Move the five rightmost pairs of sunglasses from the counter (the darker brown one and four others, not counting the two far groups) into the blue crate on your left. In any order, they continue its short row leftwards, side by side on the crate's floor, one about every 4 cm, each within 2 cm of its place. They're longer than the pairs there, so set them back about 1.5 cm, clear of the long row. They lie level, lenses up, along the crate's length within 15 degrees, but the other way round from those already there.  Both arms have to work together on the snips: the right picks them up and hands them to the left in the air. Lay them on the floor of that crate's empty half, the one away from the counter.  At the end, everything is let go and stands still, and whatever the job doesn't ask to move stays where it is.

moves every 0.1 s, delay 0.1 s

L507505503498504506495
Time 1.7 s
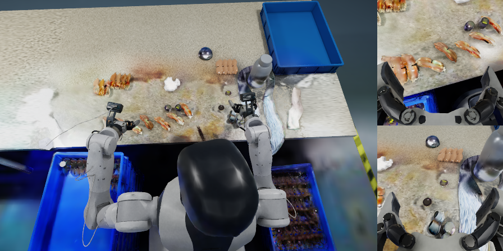C566 R567746406482524595598504517127e590773281 L422742375519560578598496479126e402747262

L514510506497508512495
L518513507496511514491e477473513
L519514507495512514493e475469515
L517514507494512515490
L518514508495513515494
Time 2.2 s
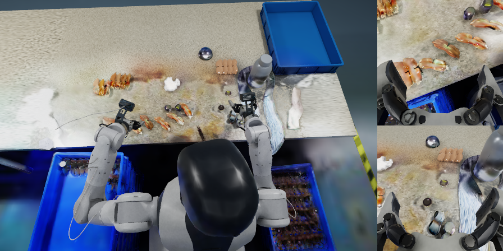C566 R567746406482524595598504517127e590773281 L429747378518568571592514464116e395739267

L518513509495513514491
L518513508495513513494e492478526
L518512509495513513490e494478526
L517513508495514513493
L519513508495514512491
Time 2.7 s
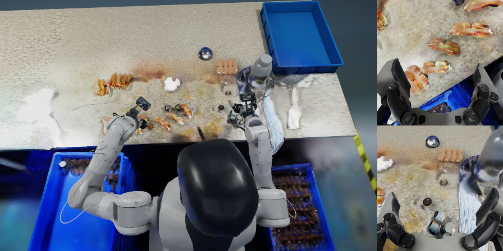C566 R567746406482524595598504517127e590773281 L438754382515578560576530442103e392730280

L519512509495514512494
L519512509495514511491e506486529
L519512509494514510493e505482528
L516512508494515511491
L518512509494516511494
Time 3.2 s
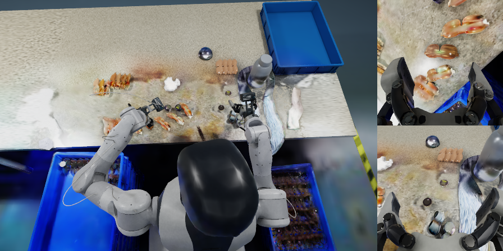C566 R567746406482524595598504517127e590773281 L447761386512587547548536420088e396726294

L518513509494515510491
L518512509494515509493e511484526
L518512508494516508490e510480525
L515511509495516509493
L517513509494516508491
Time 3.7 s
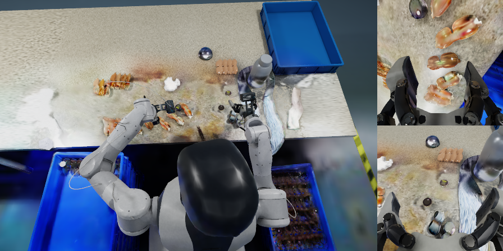C566 R567746406482524595598504517127e590773281 L456768390509593534517533407075e404721307

L518513508493516508494
L518513509493515507491e519481524
L518512509494516506493e519478523
L514511509494516507490
L515512508493516507493
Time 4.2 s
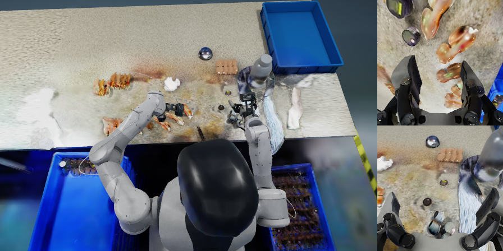C566 R567746406482524595598504517127e590773281 L467775393508598520486521403062e415711319

L510511510494517508491e539415530
L505511513494518509494e558419526
L502511513494517510491e572432521
L497507515496515510494e573452514
L494503516497513509500e563473508
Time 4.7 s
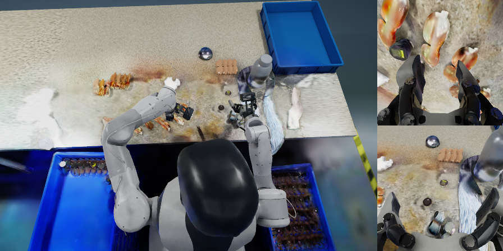C566 R567746406482524595598504517127e590773281 L477782395507600506459508409049e433687329

L492499513499507506500e539488503
L495501509500504504494
L500503506499505502494
L506504503498505501500
L504504503498505502500
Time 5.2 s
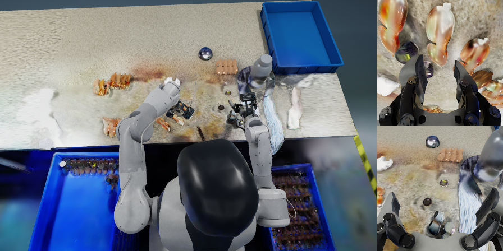C566 R567746406482524595598504517127e590773281 L477782398502600503449504414043e449683331

L503504503498505502500
L502504503498505502500
L501503503499503501500
L500502502
Le507500499
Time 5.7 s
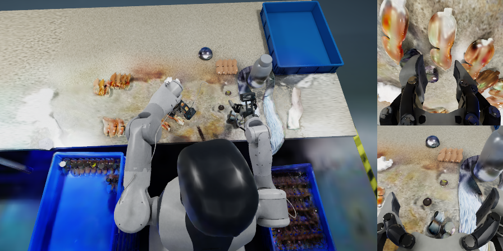C566 R567746406482524595598504517127e590773281 L479784399500600500443500418043e457686332

Le507500499
L498499501
hold
hold
hold
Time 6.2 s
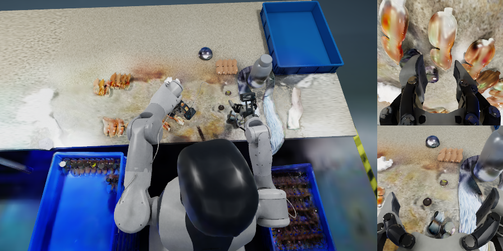C566 R567746406482524595598504517127e590773281 L479784399500600500443500418043e458686331

hold
hold
hold
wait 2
L500509500
L501517500499501500500
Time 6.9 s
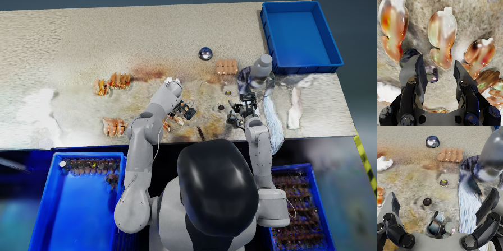C566 R567746406482524595598504517127e590773281 L479785400500600501443501418043e458687332

L500519499
L500516500
L499512501
L500511500e508505499
L500509500500501500500e509504499
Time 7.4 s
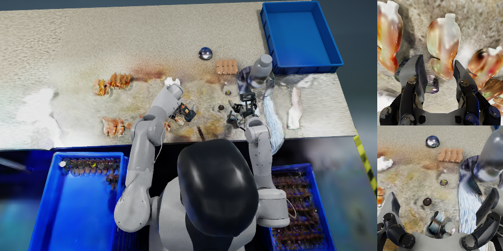C566 R567746406482524595598504517127e590773281 L480792399502600499442500418043e460693332

L496508501
L497507500
L499508500
L500507500
L500505500500500500494
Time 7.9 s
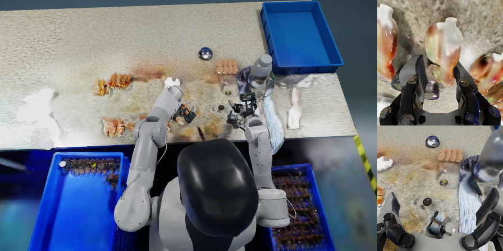C566 R567746406482524595598504517127e590773281 L479795399500600499441500419043e462695332

L500502500501500500494
L499500501501500501489
L500500499500500500489
L500500500500500500489
L500500500500500500489
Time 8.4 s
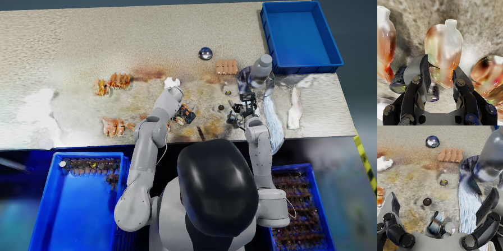C566 R567746406482524595598504517127e590773281 L479796399500600500441500419029e462696332

L499500500500500500489
L500500500500500500494
L500500500500500500494
L500500500500500500494
L500500500500500500504
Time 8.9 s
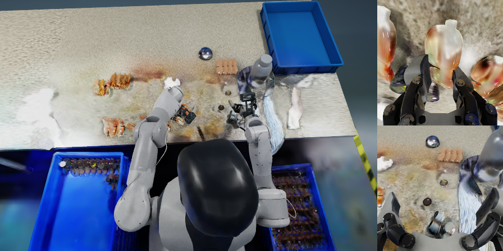C566 R567746406482524595598504517127e590773281 L479796399500600500441500419029e462695332

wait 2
L500486500499499500500
L500472500498497500500
L495464498497491499500
L490466492496486498500
L479479485496485500500
L469489481496485503500
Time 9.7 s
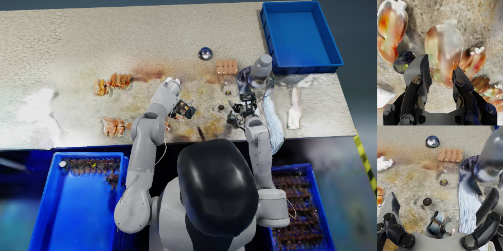C566 R567746406482524595598504517127e590773281 L477782396504600494456496410029e460684331

L469497475495485501500
L470499475495486501500
L470499475496487501500
L471499475496487501500
L471499475496487502500e497482494
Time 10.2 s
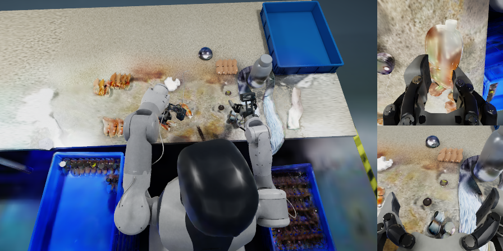C566 R567746406482524595598504517127e590773281 L463782383505599487480488403029e457673328

L471500475497487502500e498484494
L470500475497487502500
L471499475497487502500
L471499475497487502500
L471499475497487502500
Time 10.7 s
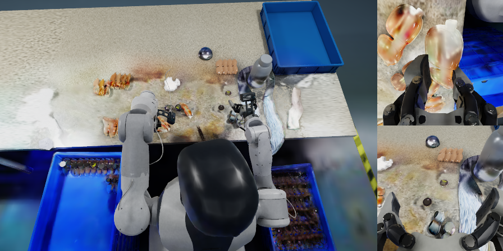C566 R567746406482524595598504517127e590773281 L450782371507598483503483402029e454665325

L471500475497487502500
L472500475498487503500
L472500475498487503500
L471499475498487503500e485489494
L471499475499486503500e482489493
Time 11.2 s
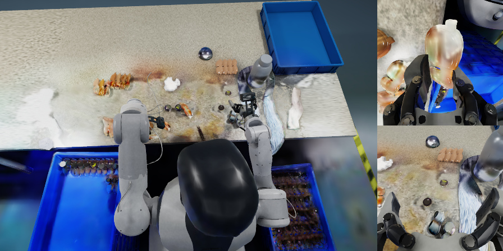C566 R567746406482524595598504517127e590773281 L436782358506598481526480406029e451660323

L473500475499486502500
L473501475499487502500
L472501475499487503500
L472502474499486503500
L472503474500486503500e480493493
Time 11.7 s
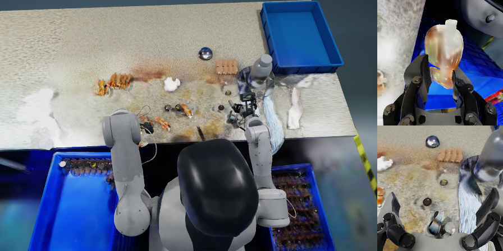C566 R567746406482524595598504517127e590773281 L424783346507598481548480415029e444657320

L472503474500487503500e477493492
L475503475501487503500
L474504476501486503500
L473505474501486503500
L472506474501486503500
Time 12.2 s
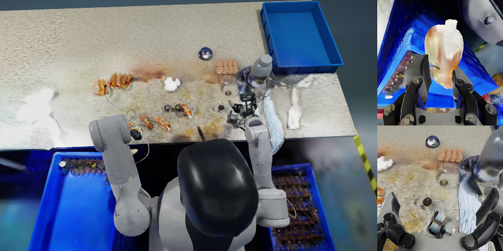C566 R567746406482524595598504517127e590773281 L410785334506599484568485428029e435655317

L473507474501486503500e478500493
L473507475502486503500e477500492
L475508475502486502500
L475508475502486502500
L474509475502486503500
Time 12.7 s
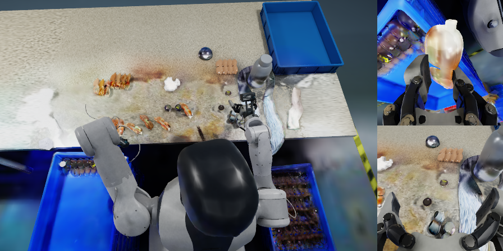C566 R567746406482524595598504517127e590773281 L397789323504599489583490446029e426656314

L474510474502486503500
L474510474503486502500
L474512474503485502500e474508489
L475514475503485503500
L477518477503485502500
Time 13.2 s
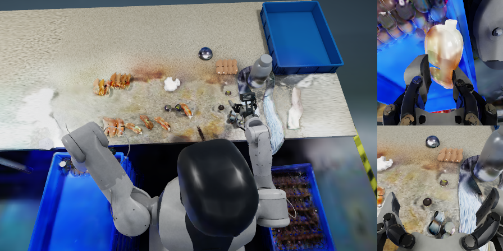C566 R567746406482524595598504517127e590773281 L385795311502600496595497468029e415659310

L478520478504485502500
L485513486502491501500
L489513489500493500500
L489516492501492501500
L489517489500492501500
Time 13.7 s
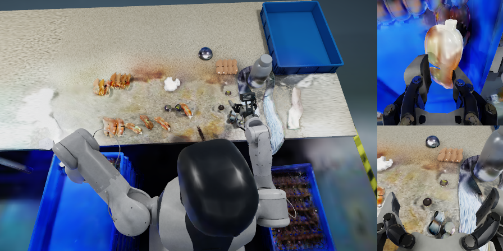C566 R567746406482524595598504517127e590773281 L378802305501600500599499484029e407665308

L494511493500495500500
L495509496500496500500
L495509496500496500500
L495509496500497500500
L496508497500497500500
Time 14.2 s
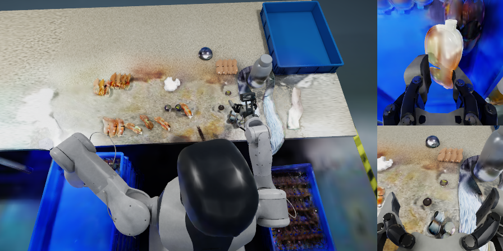C566 R567746406482524595598504517127e590773281 L375807301501600500600499493029e403670306

L497507498500497501500
L496506498500497501500
L497506497
L497506497500497500500
L498504498
